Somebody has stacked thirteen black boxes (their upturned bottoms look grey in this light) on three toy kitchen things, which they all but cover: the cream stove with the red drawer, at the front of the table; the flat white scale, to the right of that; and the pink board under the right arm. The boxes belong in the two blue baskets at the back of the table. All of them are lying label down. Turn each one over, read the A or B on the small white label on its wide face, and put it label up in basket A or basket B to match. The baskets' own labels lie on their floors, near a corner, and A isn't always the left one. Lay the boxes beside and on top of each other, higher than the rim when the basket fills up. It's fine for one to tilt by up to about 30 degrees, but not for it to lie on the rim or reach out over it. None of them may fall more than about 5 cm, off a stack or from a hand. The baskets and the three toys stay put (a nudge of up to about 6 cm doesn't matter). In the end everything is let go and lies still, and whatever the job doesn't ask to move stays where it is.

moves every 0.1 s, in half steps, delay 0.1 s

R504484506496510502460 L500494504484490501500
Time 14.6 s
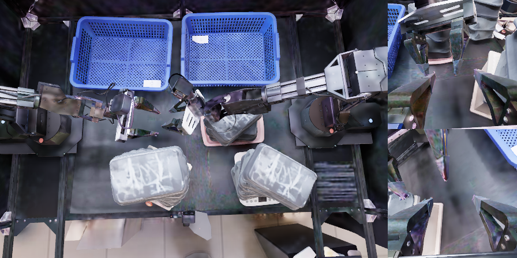C578 R480706305419559500531543585060 L476698299591539488491489401060

R507466512490520504460 L498488506468480503500
R513448517486528505460 L498482508452468504500
R515434513484530509474 L498476510444464505500
R518412507475538515489 L500470508428456507500
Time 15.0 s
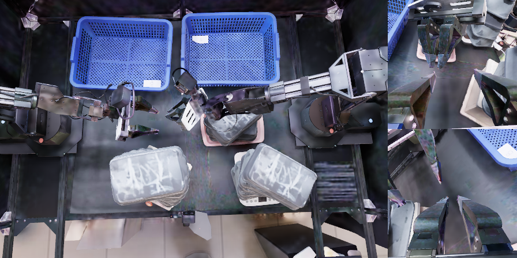C578 R482702308419559507541548577006 L476697300591540492506468406060

R520396505467546519500 L502462508418450508500
R520382495467546521500 L504460502410448508500
R519372487469542523500 L504458498407450510500
R511366470479530523500 L504458494405450512500
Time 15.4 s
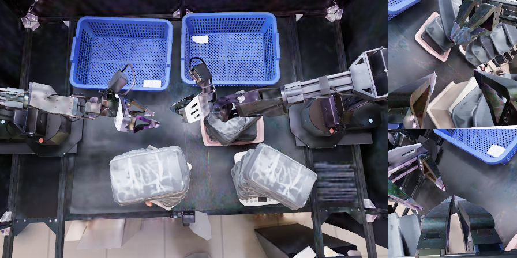C578 R486688309418555519556565552000 L475693301590544499535427442060

R506366460489522524500 L504456492403452512500
R502370448501512520500 L505458488403456512500
R501372440509504516500 L507458486403458514500
R499376430523496513500 L507456486399458516500
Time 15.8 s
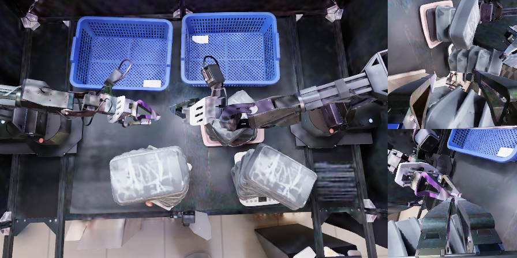C578 R487669303416548527555573540000 L475688299586552495552415506060

R499382428534490512500 L507456488399458516500
R500392420548484504500 L507454488399462518500
R496402414560480499500 L507452484399466520500
R496416410570478491500 L507452484397468521500
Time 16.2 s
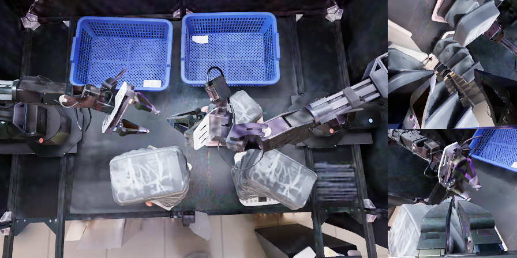C578 R487652290413539531550563560000 L475681295581555482552446566060

R498426406575476487500 L507452482397470523500
R500440400567478485500 L507450480397476525500
R503450394559482483500 L505450476397480527500
R505470388537488482500 L505446476395486529500
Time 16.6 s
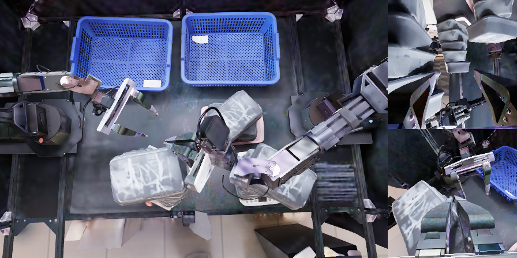C578 R487642274412534534543524587000 L475675292577550461541507591060

R507484384519494483500 L505446474394490531500
R511504394507498480500 L503442472394496535500
R512518404503502476500 L501440472396502537500
R513528425501504476500 L499440474402508538500
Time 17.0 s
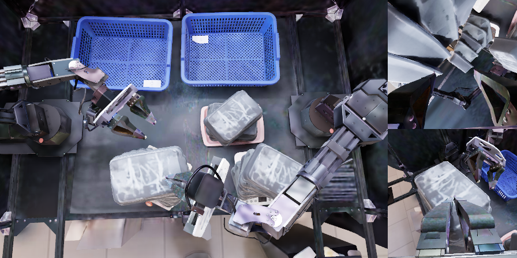C578 R487643255416541536542505591000 L475667287570534437527569567060

R513532437499504478500 L497442476406512536500
R512522454497504484500 L497448482423514531500
R509514468494506490500 L497454486439514525500
R509508476492506494500 L498462490453512520500
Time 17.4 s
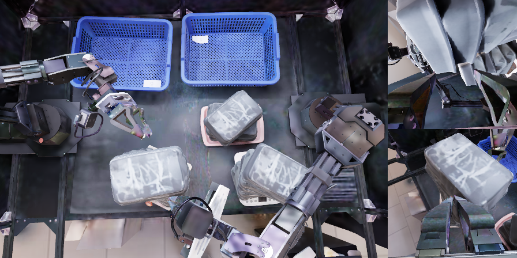C578 R489652245425553539545498589000 L474660282559512420510597521060

R509508474492504494500 L498464494461512516500
R509496482494502498500 L500474500476506509500
R507488488 L500482502488502503500
R506482494 L502486504
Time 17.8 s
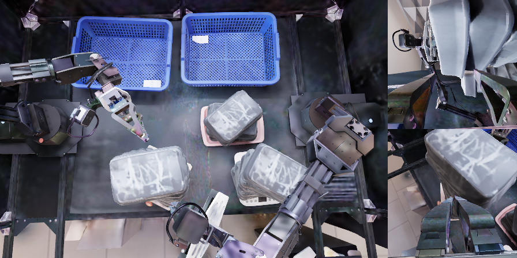C578 R489656242429558540548498588000 L474657280553501415501600502060

R506480494 L502488504
R506480494 L502490506
R506480496 L502488504
R506484496 L502490504
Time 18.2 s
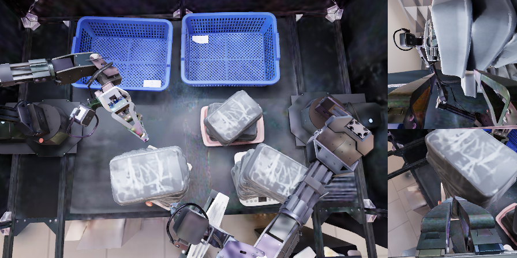C578 R489655241428558539547499588000 L474656280554501416501600501060

R504484498 L500494504
R502488502 L502496504
R502490504 L500498500
R500494504
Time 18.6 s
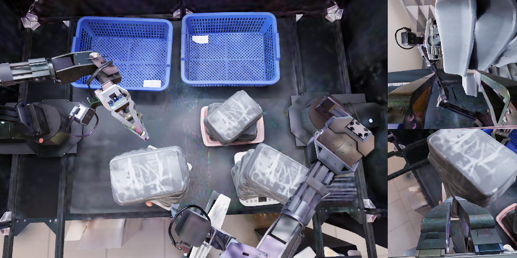C578 R490654241428557539547499588000 L474655281554500416501600500060

R502494502
R502492502
R502494500
hold
R500494502
hold
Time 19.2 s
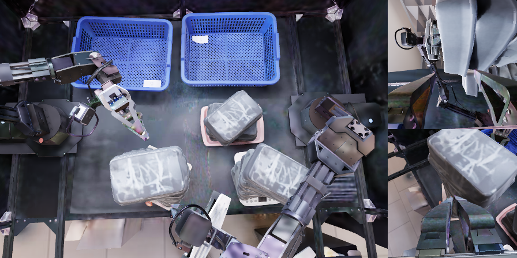C578 R490654241428557539547500588000 L474655281554500416501600500060

hold
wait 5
L507504488
L513510477500502500500
R496504510 L515508469
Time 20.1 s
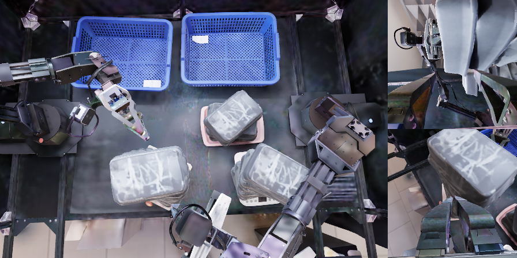C578 R490653241427557539547500588000 L474655281554500416501600500060

R491510518 L517506471
R489516528 L511502482
R484522533500504498500 L506500492
R490518538 L504498498
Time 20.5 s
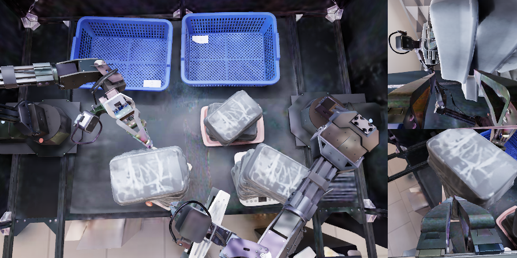C578 R489653243426556538546500589000 L476656276553500415500600500060

R496514534
R500514534
R502512534
R502512542
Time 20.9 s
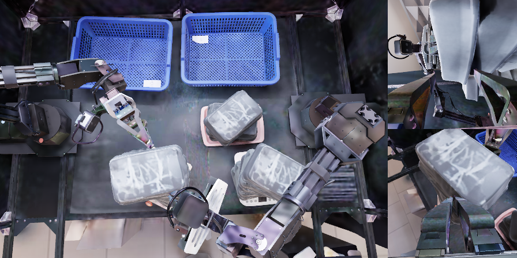C578 R488654248427556538546500589000 L477656276554500416501600500060

R498514546
R496514548
R494514544
R494514540
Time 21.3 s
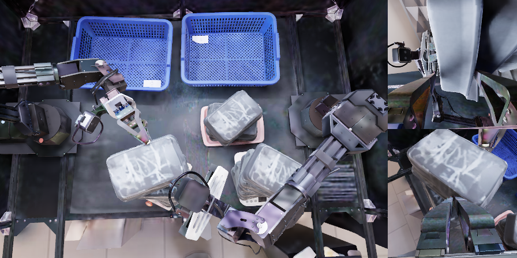C578 R489654255427556538546501589000 L477656276553500415501600500060

R492518536
R493518524
R497516512
R498516506
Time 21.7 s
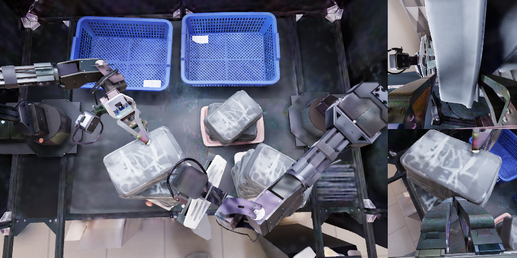C578 R488653260427556538547501588000 L477656276553500415501600500060

R498516506
R498518504 L498500500500500500460
R498516506 L498500500500500500460
R498514504 L500502500500500500460
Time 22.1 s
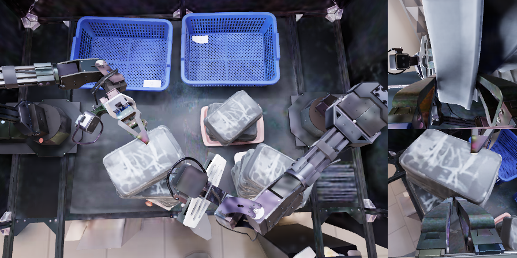C578 R488654260427556538547501588000 L477656276553500415501600500048

R498512504 L500500500500500500460
R498508502 L500500500500500500460
R498506502
R498506504
R498506502
R498506504
R498506502
R498506502
R498504502
R498504502
R498504502
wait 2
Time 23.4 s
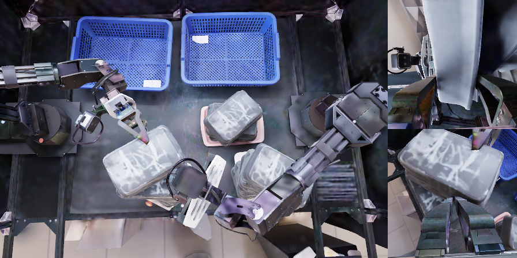C578 R488655260427557538547500588000 L477656276553500415501600500048

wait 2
R502496498 L494486510
R504496494 L487472517
R509488486 L482442547507486488490
R513482477 L481418567513472477490
R518472463 L492414596533446467490
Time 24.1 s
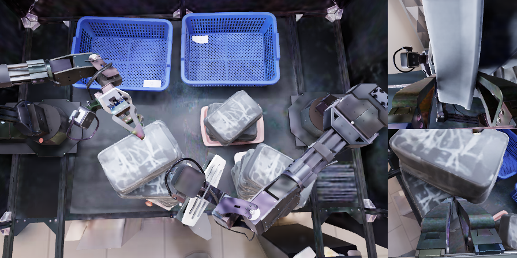C578 R488657261429558541549498587000 L475650280556500417505600503048

R524470451498494504500 L505416614548426464490
R530472459494494504500 L515436605568430459490
R533474471492494506500 L518452589582440458490
R534474494488494509500 L519476563596460462490
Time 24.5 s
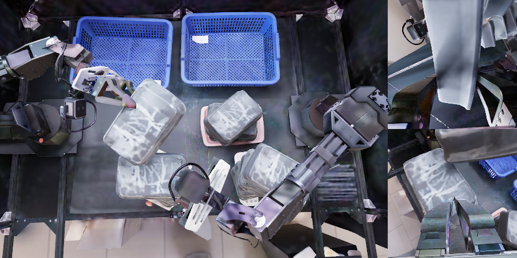C578 R490655259430558542550498586000 L475637296583505445521589540048

R538470510487494511500 L520488547604472467490
R537468516485494513500 L521504529607486475490
R535470524485496513500 L521512521609494479490
R533474527485496513500 L523524517611500485490
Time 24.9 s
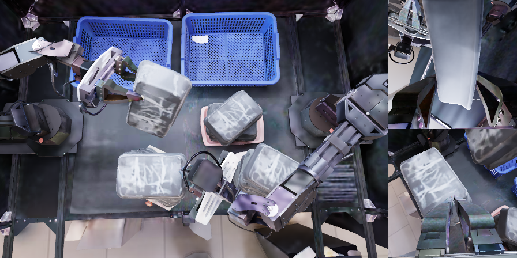C578 R495654262427557538550506586000 L478637303592516465526541588048

R531478527487496511500 L525532515611504489490
R529476521487496511500 L527546513612510493490
R527478517487496511500 L529552515614514495490
R525480513487496511500 L531560517612518499490
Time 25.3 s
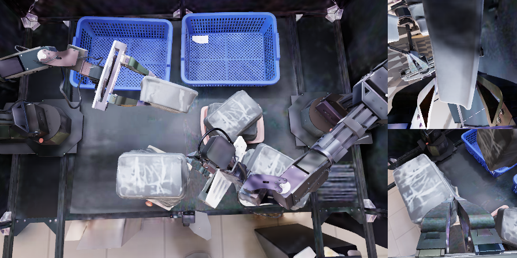C578 R499652269425556535551515585000 L482644304592530476532474591048

R524482511490494510500 L531566519612520501490
R522484507492494508500 L529566521610524503490
R518484505492496508500 L527566523606526505490
R516486501494496508500 L523556525590524504490
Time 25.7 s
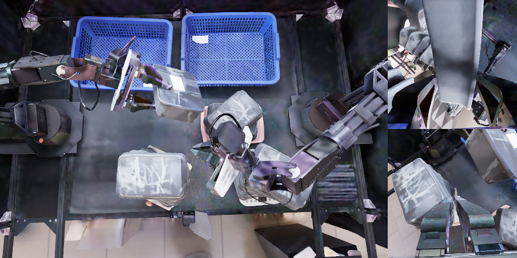C578 R502652274423554532550521584000 L487657306589544487544425550048

R512486499494496506500 L519548523574520503490
R510486492496494504500 L513538521556516503490
R509488488496494504500 L509532518548514504490
R509488484498494504500 L505518514530508501490
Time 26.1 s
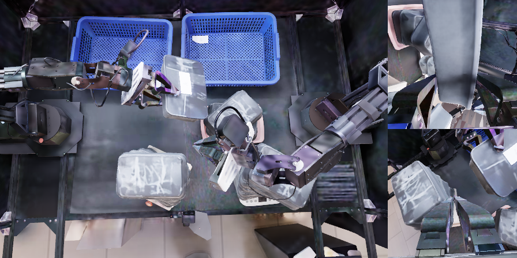C578 R502651275421554531550524583000 L491665308587549495550414512048

R507488484498494502500 L502510510516504501490
R507488484 L500504510510502498490
R507488486 L500504508508500498490
R507488484 L500502508506500498490
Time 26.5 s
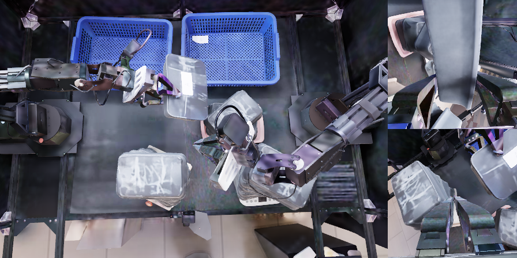C578 R503651276421554531549525583000 L491667309586550497550414504048

R505490486 L500500508506500498490
R502494490 L500500506
R500496494 L500500504
R500496496
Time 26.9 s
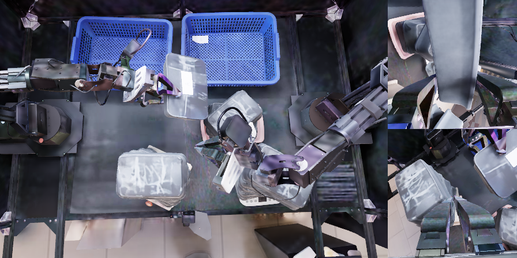C578 R503650274421553529548525584000 L491667309587550498550413502048

L500498504
hold
hold
hold
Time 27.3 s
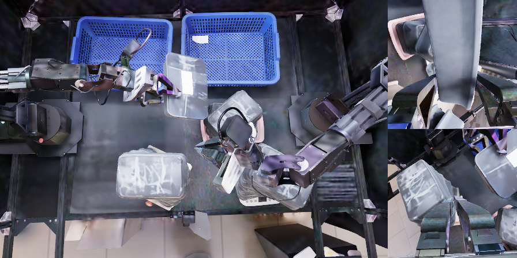C578 R503650274420553529547526584000 L491667309587550498550413501048

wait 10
L509506512498498502490
L521512525498496504490
L542522550494492506490
L559526567494490508490
L572532585490488508490
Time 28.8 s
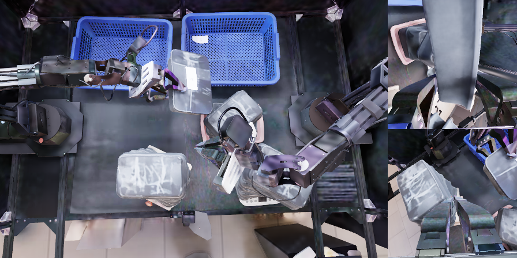C578 R503650274420553529547526584000 L495671315585553500553415504048

L582536596490490508490
L588540600488490503490
L588540600488492501490
L590540596488494499490
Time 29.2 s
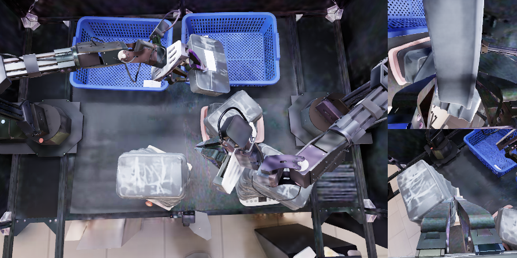C578 R503650274420553529547526584000 L510679332582557502556418512048

L590542592490496498490
L592546588496502496490
L594546584500506494490
L593552576504512492490
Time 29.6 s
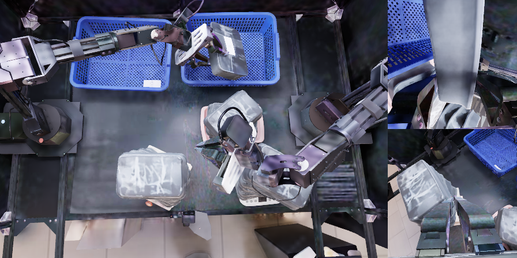C578 R503650274420553529547526584000 L526690349582557500557419515048

L593552572508516490490
L582556558512518491490
L570556547514518493490
L553548522510512492490
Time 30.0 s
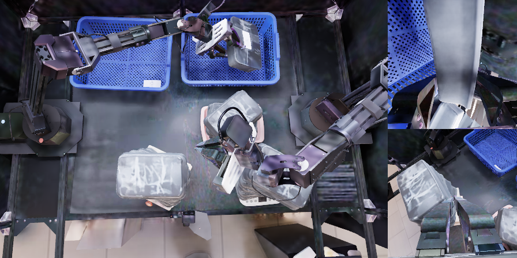C578 R503650274420553529547526584000 L540705361583555495556417505048

L538540510506506494490
L528534501502502494490
L526532497500500494490
L524518495
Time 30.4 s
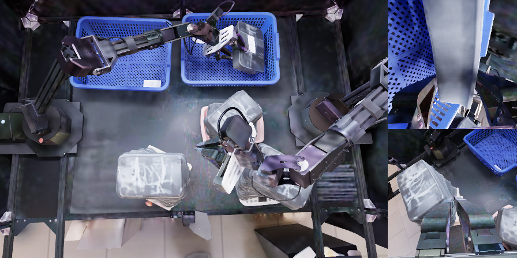C578 R503650274420553529547526584000 L546718364583555494555417500048

L522510491
L520492491502502494490
L519488489500502494490
L515488489
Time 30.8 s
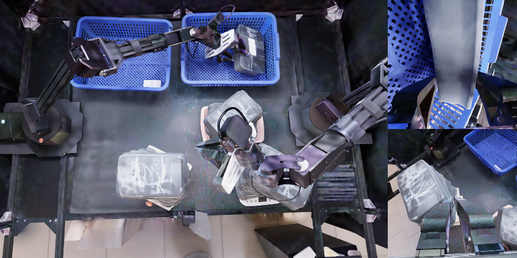C578 R503650274420553529547526584000 L548723365584554495554416500048

L513490487
L511488488500502498514
L509486484500504498512
L507484486500502498510
